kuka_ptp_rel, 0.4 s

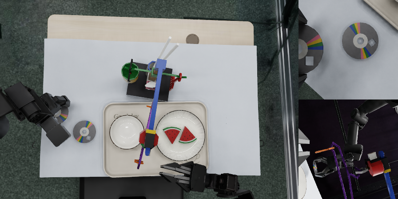R joints 24 -29 34 -71 -42 -51 67, 126 -93 153, 27 95 18, 94 -21 -28, 13. L joints -19 54 -51 -93 -41 -16 -68, 299 262 52, -10 -7 -99, -66 75 1, 80. Camera 298 16 867, 6 -8 -100, 1 -100 8

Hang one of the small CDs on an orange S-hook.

R: GRIP(14.0)
L: PTP_REL {A1 -0.45, A2 -7.01, A3 5.05, A4 5.52, A5 18.85, A6 7.63, A7 -6.40}
L: GRIP(63.2)
